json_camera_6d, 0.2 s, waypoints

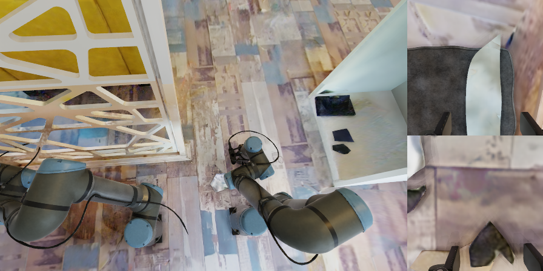R 218 146 1230, -4 35 94, -18 -93 33, 69. L -924 258 1078, -29 42 86, -35 -88 31, 75. Camera 1210, 4 -34 -94
{"right": {"position": [0.218, 0.146, 1.230], "rotation": [-0.984, 0.151, -0.099, -0.176, -0.926, 0.333], "gripper": 0.069}, "left": {"position": [-0.924, 0.258, 1.078], "rotation": [-0.888, 0.213, -0.408, -0.355, -0.882, 0.311], "gripper": 0.075}}

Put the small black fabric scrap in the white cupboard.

{"right": {"position": [0.218, 0.146, 1.230], "rotation": [-0.984, 0.151, -0.098, -0.175, -0.926, 0.333], "gripper": 0.064}, "left": {"position": [-0.924, 0.258, 1.078], "rotation": [-0.888, 0.213, -0.408, -0.355, -0.882, 0.311], "gripper": 0.076}}
